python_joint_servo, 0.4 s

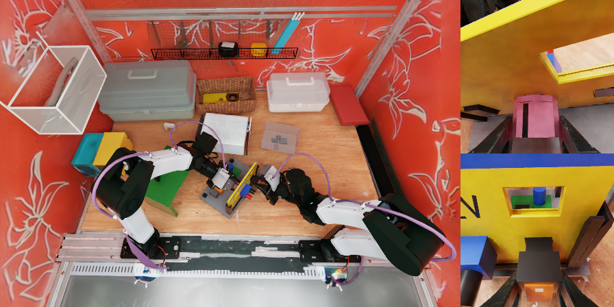R joints 38 75 12 34 -15 -9, 226 -71 55, 50 72 -47, 82 -57 1, 27. L joints -32 100 52 -24 53 94, 211 17 67, -26 -78 -56, -77 52 -37, 33. Camera -117 12 845, 51 3 -86, 2 -100 -2
right.servo_j([0.659, 1.311, 0.209, 0.588, -0.260, -0.151])
right.gripper.move(0.027)
left.servo_j([-0.560, 1.743, 0.916, -0.424, 0.930, 1.646])
left.gripper.move(0.033)

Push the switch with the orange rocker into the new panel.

right.servo_j([0.673, 1.369, 0.250, 0.652, -0.255, -0.132])
right.gripper.move(0.000)
left.servo_j([-0.560, 1.747, 0.923, -0.431, 0.930, 1.650])
left.gripper.move(0.000)
